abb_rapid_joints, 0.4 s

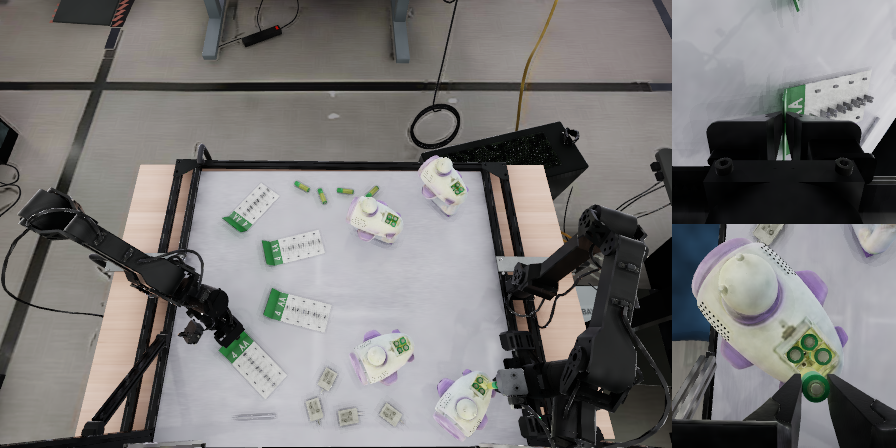R joints 70 84 74 -72 19 64, -241 -310 191, -2 36 -93, 100 6 0, 13. L joints -24 61 15 -10 10 104, -124 256 32, -38 -43 -82, -55 -61 58, 2. Camera -287 16 1031, 42 0 -91, 1 -100 1
T_ROB_R: MoveAbsJ [69.7,84.5,74.3,-71.6,19.1,64.3], vmax, fine, tool0;
T_ROB_R: g_MoveTo 13.0;
T_ROB_L: MoveAbsJ [-24.4,61.5,14.5,-10.0,9.9,104.1], vmax, fine, tool0;
T_ROB_L: g_MoveTo 1.8;

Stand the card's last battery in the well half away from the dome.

T_ROB_R: MoveAbsJ [69.0,84.5,72.8,-70.2,18.6,64.2], vmax, fine, tool0;
T_ROB_R: g_MoveTo 0.0;
T_ROB_L: g_MoveTo 0.0;
